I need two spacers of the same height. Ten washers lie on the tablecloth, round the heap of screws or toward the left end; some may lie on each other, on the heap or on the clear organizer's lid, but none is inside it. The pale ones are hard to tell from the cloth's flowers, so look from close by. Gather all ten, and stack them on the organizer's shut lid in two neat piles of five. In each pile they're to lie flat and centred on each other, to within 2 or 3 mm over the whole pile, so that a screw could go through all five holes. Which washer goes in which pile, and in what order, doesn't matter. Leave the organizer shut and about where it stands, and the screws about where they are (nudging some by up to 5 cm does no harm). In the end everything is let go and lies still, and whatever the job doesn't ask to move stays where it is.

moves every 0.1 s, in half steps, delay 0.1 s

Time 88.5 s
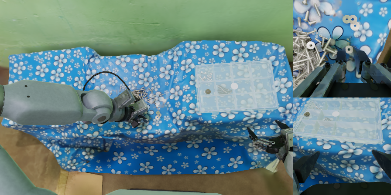C570 R581695289480559578597503523102e579644142 L478721299542591504546483413015e390583282

L497504495
L497504495
L497504495500500500506
L497504495
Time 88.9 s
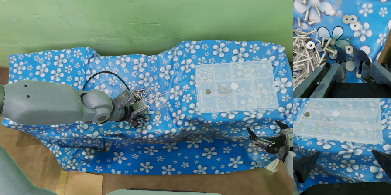C570 R581695289480559578597503523102e579644142 L478721299542591504546482413015e390583282

L496504493
L497504495
L499504494
L499504494
L497504495
L497504495
L497490497
L496476499
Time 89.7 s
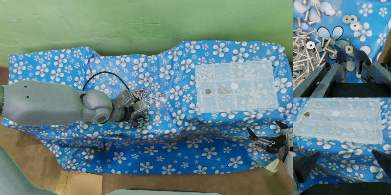C570 R581695289480559578597503523102e579644142 L478721299542591504546482413015e389583282

L512458508502500502500
L527450513507500503500
L548438516509502502500
L559430518509502502500
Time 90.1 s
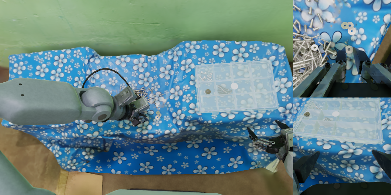C570 R581695289480559578597503523102e579644142 L480714300540591506547485413015e390578281

L571430526511502502500
L577436527513502501500
L577452525513502501500
L572464522508502500500
